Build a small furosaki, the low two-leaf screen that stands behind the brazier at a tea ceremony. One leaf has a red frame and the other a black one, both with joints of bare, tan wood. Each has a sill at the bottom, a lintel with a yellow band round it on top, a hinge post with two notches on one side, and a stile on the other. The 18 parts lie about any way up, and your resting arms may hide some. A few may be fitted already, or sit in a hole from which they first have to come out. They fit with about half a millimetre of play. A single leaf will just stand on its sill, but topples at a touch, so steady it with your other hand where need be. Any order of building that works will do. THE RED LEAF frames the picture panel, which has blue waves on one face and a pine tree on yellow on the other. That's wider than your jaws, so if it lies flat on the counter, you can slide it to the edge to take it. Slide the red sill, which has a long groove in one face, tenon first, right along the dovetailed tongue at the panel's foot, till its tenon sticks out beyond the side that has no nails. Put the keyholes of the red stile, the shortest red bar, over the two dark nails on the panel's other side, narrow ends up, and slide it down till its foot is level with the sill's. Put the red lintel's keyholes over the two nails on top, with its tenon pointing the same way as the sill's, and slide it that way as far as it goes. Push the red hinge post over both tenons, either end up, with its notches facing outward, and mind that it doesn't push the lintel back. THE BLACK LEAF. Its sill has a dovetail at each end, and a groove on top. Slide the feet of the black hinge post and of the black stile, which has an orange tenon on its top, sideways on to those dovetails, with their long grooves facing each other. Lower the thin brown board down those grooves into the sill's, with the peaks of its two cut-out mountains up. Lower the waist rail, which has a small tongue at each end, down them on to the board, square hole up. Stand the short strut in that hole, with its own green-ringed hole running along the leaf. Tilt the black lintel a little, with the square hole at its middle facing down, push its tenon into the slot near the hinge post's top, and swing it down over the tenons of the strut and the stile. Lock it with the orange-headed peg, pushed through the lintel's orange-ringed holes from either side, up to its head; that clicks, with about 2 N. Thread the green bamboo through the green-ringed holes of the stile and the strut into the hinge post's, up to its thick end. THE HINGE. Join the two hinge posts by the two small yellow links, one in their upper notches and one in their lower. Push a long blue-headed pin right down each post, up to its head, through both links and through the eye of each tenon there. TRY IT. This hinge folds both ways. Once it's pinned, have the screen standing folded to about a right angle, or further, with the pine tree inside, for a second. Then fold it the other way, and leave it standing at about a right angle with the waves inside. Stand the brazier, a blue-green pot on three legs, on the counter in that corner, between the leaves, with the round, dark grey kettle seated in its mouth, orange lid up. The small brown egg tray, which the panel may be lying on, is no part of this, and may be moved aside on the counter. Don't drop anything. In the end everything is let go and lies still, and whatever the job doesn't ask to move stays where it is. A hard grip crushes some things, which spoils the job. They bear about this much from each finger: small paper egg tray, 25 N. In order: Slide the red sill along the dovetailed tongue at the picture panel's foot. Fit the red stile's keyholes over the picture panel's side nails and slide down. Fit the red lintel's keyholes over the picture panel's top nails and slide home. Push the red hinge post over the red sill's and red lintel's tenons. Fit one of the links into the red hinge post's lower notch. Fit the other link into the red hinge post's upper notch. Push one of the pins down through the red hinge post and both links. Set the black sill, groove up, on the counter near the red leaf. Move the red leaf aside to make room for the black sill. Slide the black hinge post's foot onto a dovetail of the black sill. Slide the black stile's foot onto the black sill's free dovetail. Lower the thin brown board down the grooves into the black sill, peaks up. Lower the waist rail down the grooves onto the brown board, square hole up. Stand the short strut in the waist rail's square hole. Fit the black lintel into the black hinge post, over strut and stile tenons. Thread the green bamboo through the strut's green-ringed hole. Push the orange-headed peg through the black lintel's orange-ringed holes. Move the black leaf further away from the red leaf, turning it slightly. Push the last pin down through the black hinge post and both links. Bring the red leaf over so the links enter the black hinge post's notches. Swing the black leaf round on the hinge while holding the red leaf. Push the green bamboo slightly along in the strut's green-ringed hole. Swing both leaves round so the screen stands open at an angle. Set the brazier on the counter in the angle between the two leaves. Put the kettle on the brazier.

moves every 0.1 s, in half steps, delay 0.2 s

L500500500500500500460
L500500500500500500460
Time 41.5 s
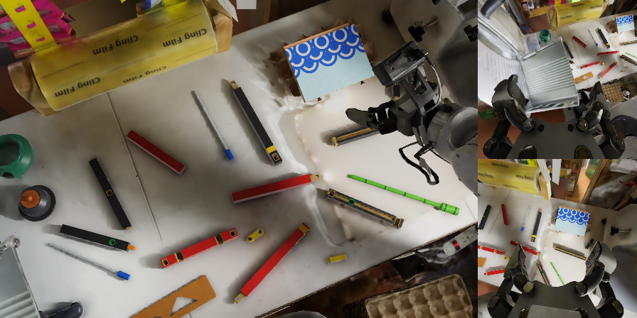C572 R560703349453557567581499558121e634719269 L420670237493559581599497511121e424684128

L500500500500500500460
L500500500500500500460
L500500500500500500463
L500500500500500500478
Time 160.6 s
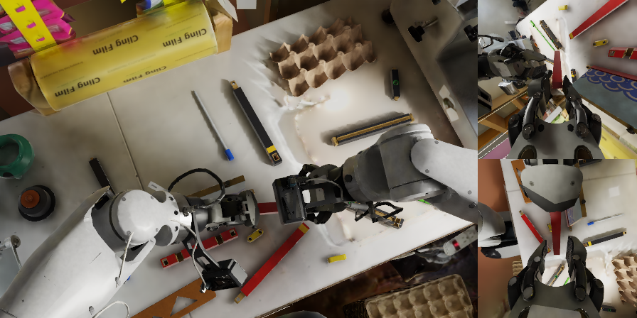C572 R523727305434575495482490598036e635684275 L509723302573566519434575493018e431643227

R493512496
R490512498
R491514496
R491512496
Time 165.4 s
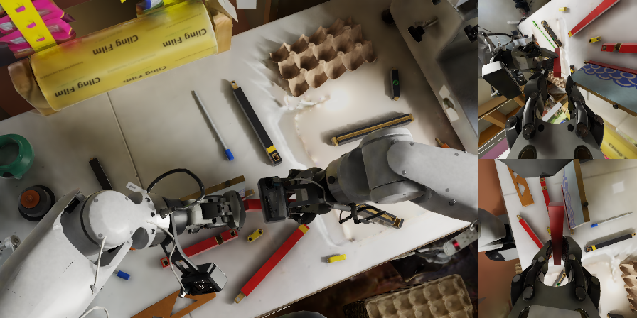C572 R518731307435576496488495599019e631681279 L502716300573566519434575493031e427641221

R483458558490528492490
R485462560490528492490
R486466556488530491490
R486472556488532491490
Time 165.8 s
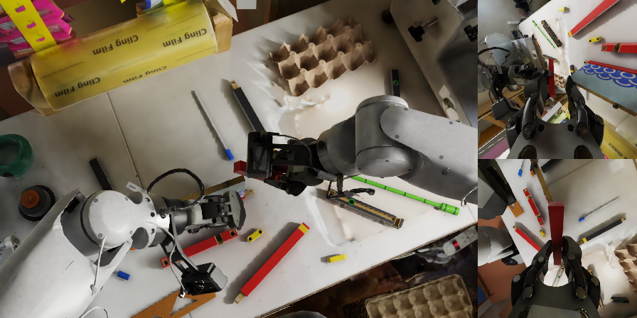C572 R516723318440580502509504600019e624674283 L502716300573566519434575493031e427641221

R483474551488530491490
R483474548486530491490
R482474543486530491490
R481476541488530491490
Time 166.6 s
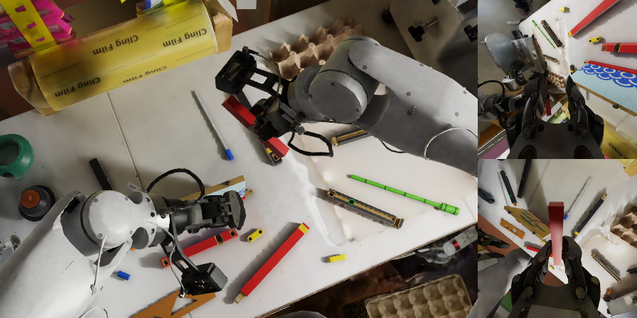C572 R510713337454588508554521582018e605662290 L502716300573566519434575493031e427641221

R466474513483530494490
R461472508482530496490
R456474503482530496490
R452474496482528496490
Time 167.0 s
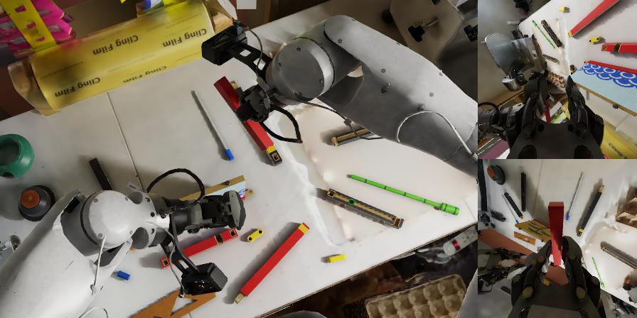C572 R505708340460591506572527564018e594658292 L502716300573566519434575493031e427641221

R447480488482526498490e438480494
R450486485485522501490e448482493
R463492490490518498490
R472494490492512500490
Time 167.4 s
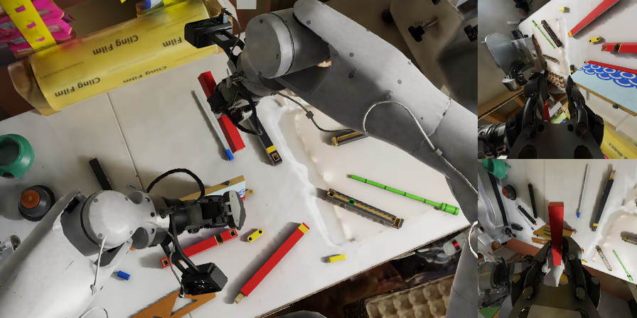C572 R495703338462592501583534543018e582655292 L502716300573566519434575493031e427641221

R475498491492508500490
R479500491494508501490
R481498492496506501490
R485498493496504501490
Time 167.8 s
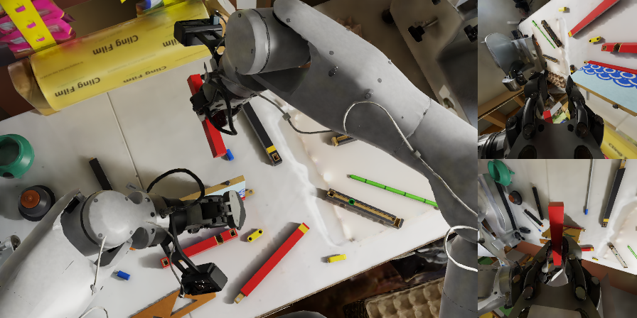C572 R490702336462593499587536533018e577654292 L502716300573566519434575493031e427641221

R487498495496506501490e485490493
R487500495496506501490e484488490
R490500500
R492498498500502500490
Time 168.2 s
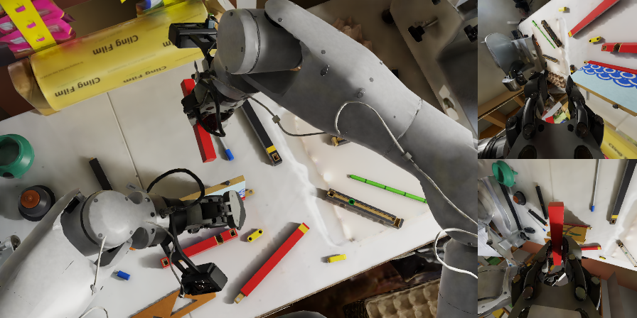C572 R487702335461592496588538528018e574654291 L502716300573566519434575493031e427641221

R496498499
hold
hold
hold
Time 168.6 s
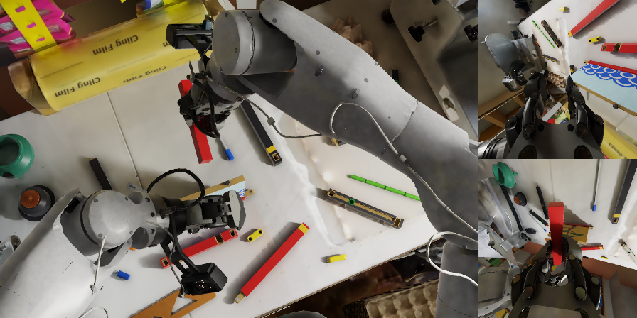C572 R485702334461592496588538527018e573653290 L502716300573566519434575493031e427641221

L497488503509488498507
L494478507518476494507
L496482499511482494505
L497482497511482494500
L495476505518474494500
L498482500511482494500
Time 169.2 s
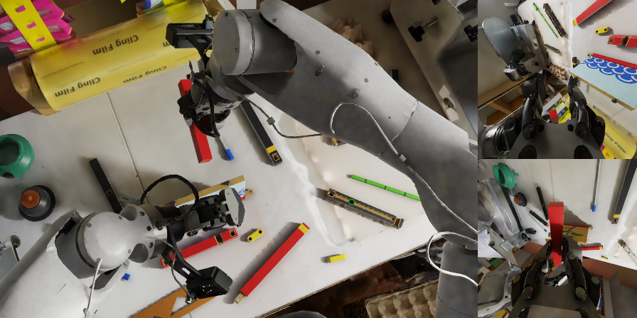C572 R485702334461592497588538527018e573653290 L500712301571561535437578492037e424639215

L498482498511484494500
L495476505518474494500
L498482500511482494500
L498484500511484494500
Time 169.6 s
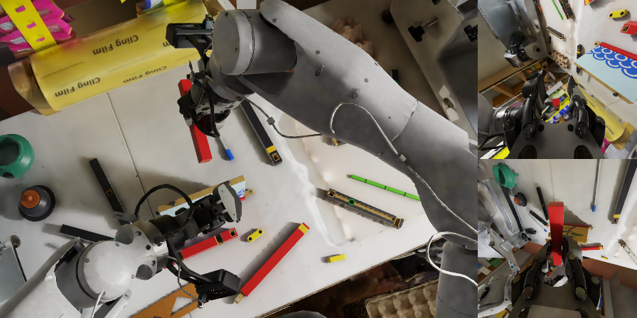C572 R485702334461592497588538527018e573653290 L499708303566553553442581491038e421638209

L490478508518474494500
L489484506518472492500
L488488508518474494500
L491496504511482496500
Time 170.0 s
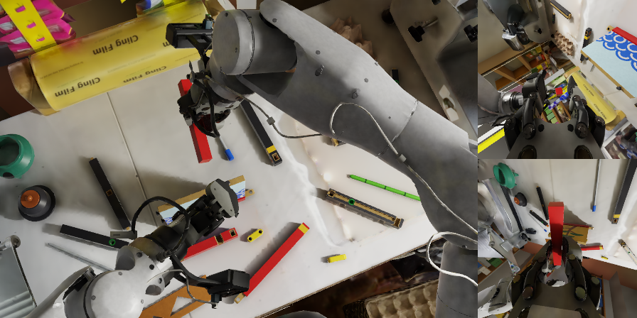C572 R485702334461592497588538527018e573653290 L497704305558543569447584491038e420638205

L495498505509486496500
L492496508511484494500
L493502505509484496500
L495504503507488497500
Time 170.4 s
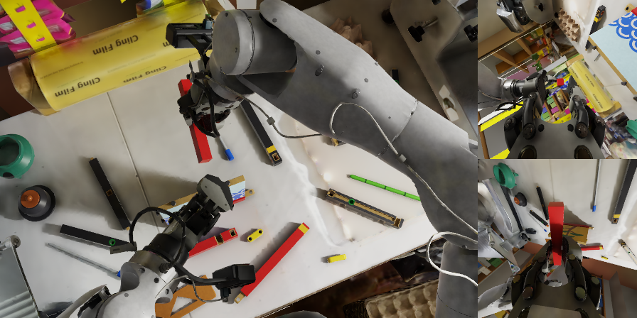C572 R485702334461592497588538527018e573653290 L494701307548533581452587492038e420638205

L497502503507490495500
L497502505507490495500
L497504503507490497500
L498504502506490499500
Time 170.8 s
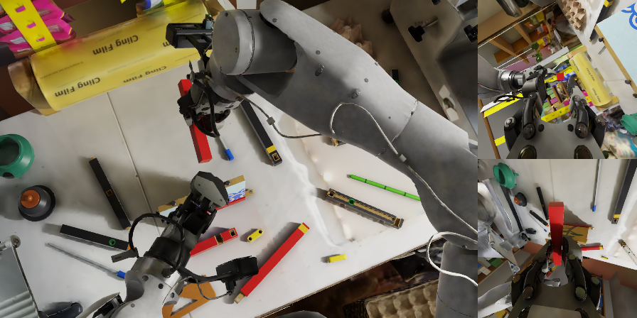C572 R485702334461592497588538527018e573653290 L491700309540526588455589494038e421638207

L500504502504492499500
L500504502505494497500
hold
L500506500502494498500
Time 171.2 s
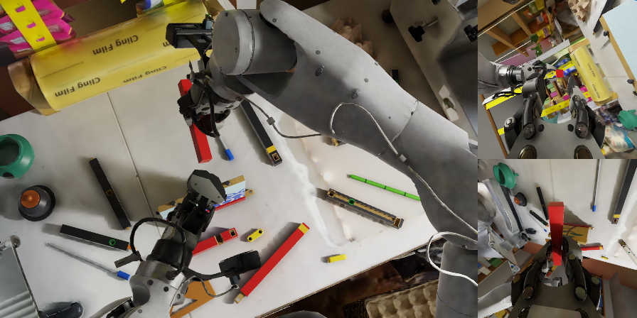C572 R485702334461592497588538527018e573653290 L490700310534521592457590495038e423638210

L497502503505492497500
L500504502505492497500
L497506503505492497500
L500506502504492499500
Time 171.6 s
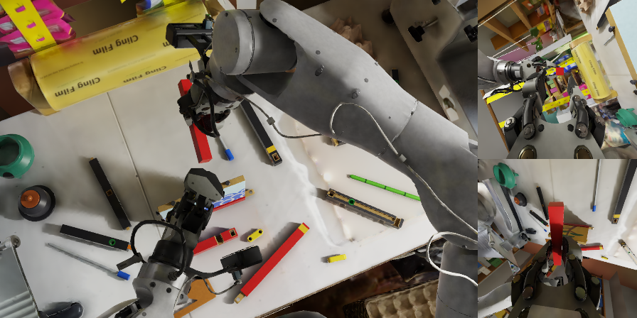C572 R485702334461592497588538527018e573653290 L489700311529517594459591496038e424638213

L497504503504492499500
L500504502505494497500
L502504500
L504506499
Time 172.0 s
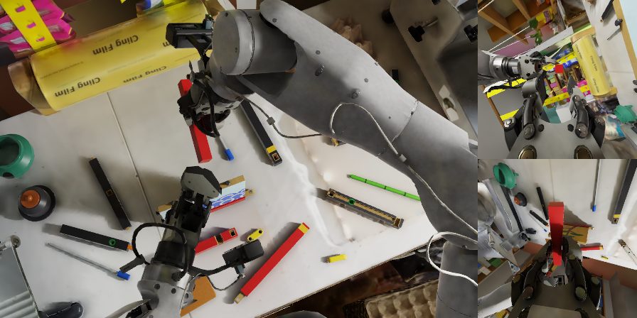C572 R485702334461592497588538527018e573653290 L487700312523513596460592497038e426639216

L502502498
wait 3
L505504507
L505504513
L505502515
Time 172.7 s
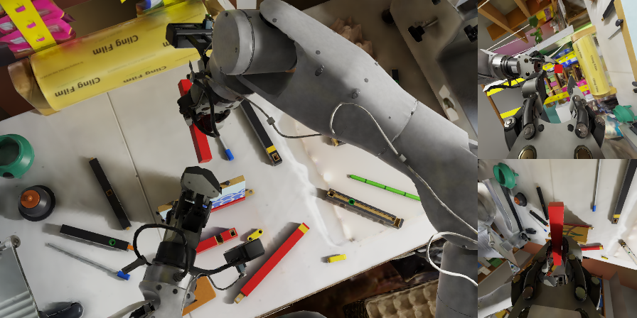C572 R485702334461592497588538527018e573653290 L487701312522512597461592497038e426639218

L505502515
L505504513
L503504513
L502504511
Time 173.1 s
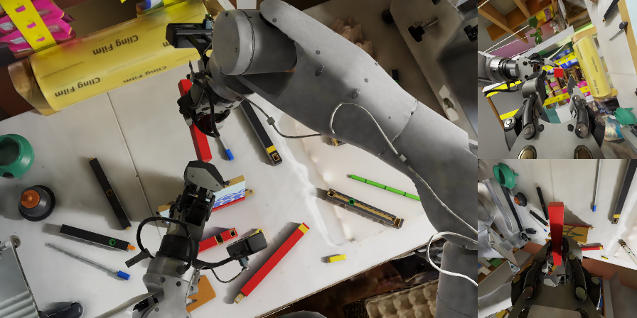C572 R485702334461592497588538527018e573653290 L488701315522512597461592498038e427640220

L502502511500498502500
L504502509
L504500509
L500502510
